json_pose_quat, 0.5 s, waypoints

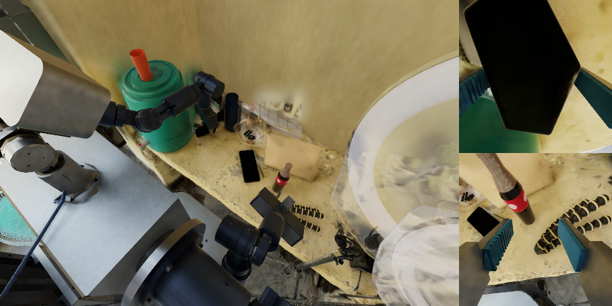R 346 -285 752, 72 4 -69, -13 -97 -20, 46. L 515 222 604, -1 0 -100, -39 -92 0, 77. Camera 38 -279 1427, 43 33 -84, 60 -80 0
{"right": {"position": [0.346, -0.285, 0.752], "rotation": [0.065, -0.914, 0.099, -0.388], "gripper": 0.046}, "left": {"position": [0.515, 0.222, 0.604], "rotation": [0.000, -0.980, 0.199, 0.003], "gripper": 0.077}}

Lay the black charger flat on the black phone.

{"right": {"rotation": [0.066, -0.914, 0.099, -0.388], "gripper": 0.045}, "left": {"position": [0.496, 0.114, 0.638], "rotation": [0.102, -0.987, 0.124, -0.027], "gripper": 0.072}}
